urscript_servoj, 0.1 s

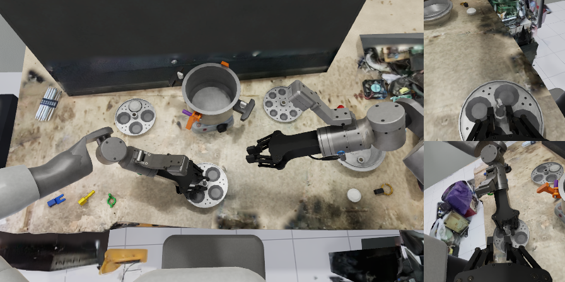R joints 102 73 -104 -110 87 32 52, 338 -83 239, -6 90 -43, 90 -14 -41, 16. L joints -94 51 125 -102 -62 -10 -43, 316 22 51, -20 -85 -50, -97 23 0, 18. Camera 146 0 849, 34 0 -94, 0 -100 0
servoj([1.7757, 1.2776, -1.8187, -1.9256, 1.5134, 0.5596, 0.9043]) # right
rq_move(198) # right
servoj([-1.6371, 0.8960, 2.1793, -1.7865, -1.0824, -0.1824, -0.7535]) # left
rq_move(190) # left

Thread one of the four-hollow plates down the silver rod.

rq_move(197) # right
servoj([-1.6287, 0.8907, 2.1813, -1.7790, -1.0771, -0.1906, -0.7500]) # left
rq_move(255) # left
